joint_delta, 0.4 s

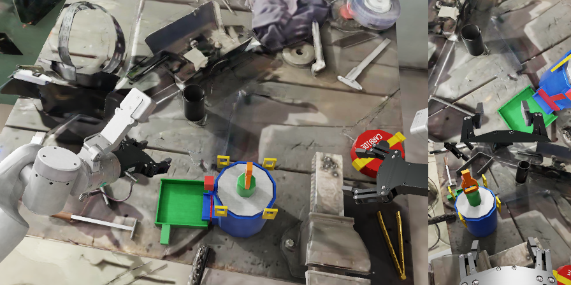R joints 65 56 -41 -98 44 52 63, 466 -114 272, 25 78 -57, 95 -31 0, 71. L joints -108 78 102 -111 -100 51 5, 482 262 185, 59 -33 -74, -48 -88 1, 57. Camera 169 87 879, 46 7 -89, 16 -99 0

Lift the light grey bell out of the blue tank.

L534486430446441504566501
